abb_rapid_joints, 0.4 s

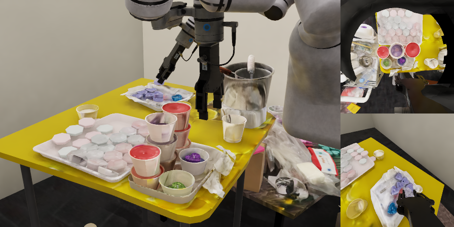R joints 66 94 -80 -28 -127 -67 135, 584 -167 69, 42 32 -85, 70 -71 8, 36. L joints -60 -61 102 122 71 108 -267, 195 186 167, -6 -3 -100, 4 -100 3, 60. Camera -139 820 462, 52 -75 -40, -82 -57 0
T_ROB_R: MoveAbsJ [66.4,94.4,-79.6,-28.0,-126.8,-67.0,134.9], vmax, fine, tool0;
T_ROB_R: g_MoveTo 36.1;
T_ROB_L: MoveAbsJ [-60.4,-61.1,102.2,122.2,70.6,108.3,-267.5], vmax, fine, tool0;
T_ROB_L: g_MoveTo 60.0;

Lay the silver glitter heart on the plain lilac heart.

T_ROB_R: MoveAbsJ [65.0,95.3,-80.6,-33.0,-128.1,-68.5,138.4], vmax, fine, tool0;
T_ROB_R: g_MoveTo 0.0;
T_ROB_L: g_MoveTo 61.9;
